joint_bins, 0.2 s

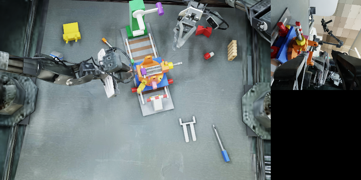R joints -53 35 -4 58 114 130, 171 -115 155, -95 24 -21, -23 -7 97, 44. L joints 7 0 46 -27 -22 19, 86 23 114, 25 -85 -47, 96 29 -2, 0. Camera -184 7 948, 25 1 -97, 5 -100 1

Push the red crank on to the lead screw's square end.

128 122 132 122 122 98 174 128 128 128 128 128 128 0
